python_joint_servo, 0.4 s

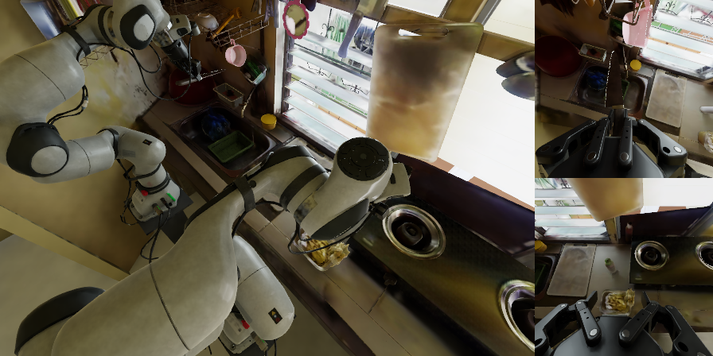R joints -6 -63 -6 -160 0 124 -10, 349 -384 543, 48 0 -88, 0 -100 0, 89. L joints 24 -59 -9 -145 -12 108 2, 337 370 605, 37 5 -93, 28 -96 7, 24. Camera -60 -446 1089, 42 43 -80, 72 -70 0
right.servo_j([-0.105, -1.103, -0.101, -2.791, -0.005, 2.170, -0.181])
right.gripper.move(0.089)
left.servo_j([0.422, -1.034, -0.165, -2.538, -0.216, 1.879, 0.032])
left.gripper.move(0.024)

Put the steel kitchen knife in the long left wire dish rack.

left.servo_j([0.515, -1.335, -0.042, -2.514, -0.075, 1.695, 0.033])
left.gripper.move(0.000)
